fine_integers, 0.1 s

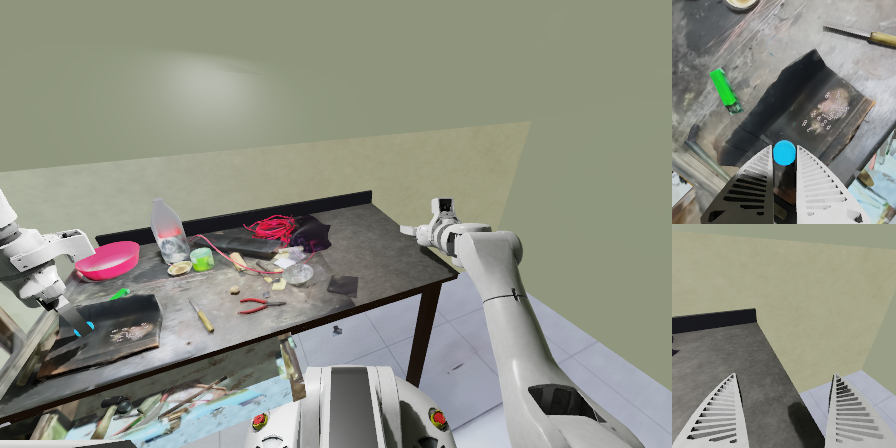R 515 -245 94, 91 -2 -41, -2 -100 1, 119. L 170 586 56, 10 -2 -100, -52 -85 -4, 28. Base. Camera -239 23 527, 88 1 -48, 0 -100 -1
51522,-24466,9373,26273,-108,16892,11902,16962,58613,5634,-30067,8537,-1542,2839,0,0,0

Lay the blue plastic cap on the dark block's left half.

51524,-24464,9371,26288,-108,16868,11902,16460,58681,4708,-30075,8592,-1364,2208,-13,11,4
